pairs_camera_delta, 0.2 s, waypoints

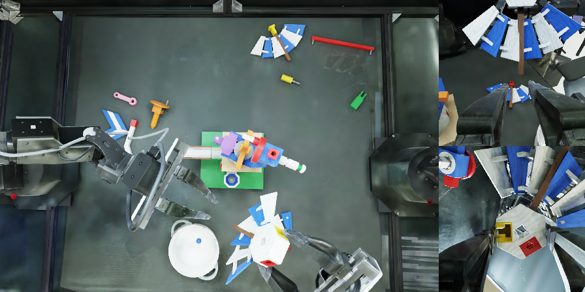R 79 146 374, -74 -64 21, -59 77 25, 50. L -19 106 462, 86 50 14, -46 86 -24, 21. Camera 694, -2 -9 -100

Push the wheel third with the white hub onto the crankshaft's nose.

R: position x=+8 y=+7 z=-2 rotation rx=-0.3 ry=+0.0 rz=-0.4 grip=-42 | L: position x=+6 y=-11 z=-21 rotation rx=+1.4 ry=+1.2 rz=-0.1 grip=+1
